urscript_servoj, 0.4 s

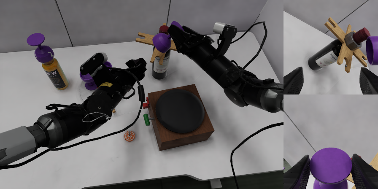R joints 12 96 -45 -27 -50 52, 441 -143 291, 85 53 7, 47 -69 -55, 49. L joints -50 98 -59 -65 -21 8, 382 -10 219, 79 -43 -43, -2 -73 69, 69. Camera 17 1 694, 51 -5 -86, -10 -99 0
servoj([0.2077, 1.6804, -0.7902, -0.4648, -0.8690, 0.9028]) # right
rq_move(126) # right
servoj([-0.8655, 1.7104, -1.0352, -1.1273, -0.3742, 0.1319]) # left
rq_move(74) # left

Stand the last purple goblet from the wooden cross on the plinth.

servoj([0.4363, 1.6616, -0.8074, 0.0172, -0.7467, 0.9019]) # right
rq_move(153) # right
servoj([-0.9634, 1.5613, -0.8061, -0.9963, -0.6595, -0.3432]) # left
rq_move(71) # left
